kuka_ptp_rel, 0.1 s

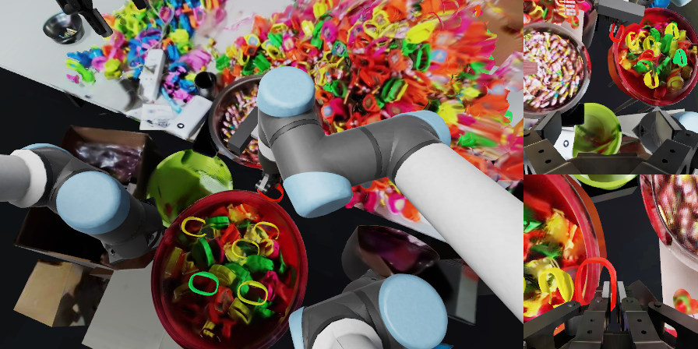R joints -200 -111 133 -113 -90 -40, 176 -13 174, 1 1 -100, 97 -23 0, 5. L joints -142 -119 100 -67 -119 80, 248 270 450, -17 -45 -88, -99 5 16, 85. Camera -90 -71 766, 41 14 -90, 32 -95 0

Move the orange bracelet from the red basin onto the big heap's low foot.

R: PTP_REL {A1 -4.61, A2 -0.09, A3 0.89, A4 -1.04, A5 0.19, A6 0.26}
R: GRIP(0.0)
